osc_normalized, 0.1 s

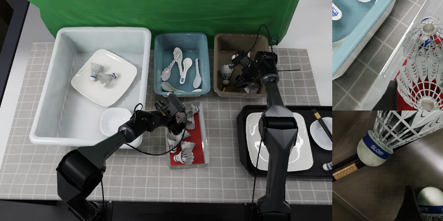R 532 -278 26, 16 12 -98, 63 -78 1, 42. L 350 0 83, 38 -46 -80, -81 -58 -6, 78. Camera -16 -5 1016, 38 5 -92, 2 -100 -4

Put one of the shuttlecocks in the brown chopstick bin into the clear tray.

[0.000, 0.000, 0.000, 0.000, 0.000, 0.000, 0.21, -0.004, 0.003, 0.013, -0.005, -0.007, 0.000, -0.57]
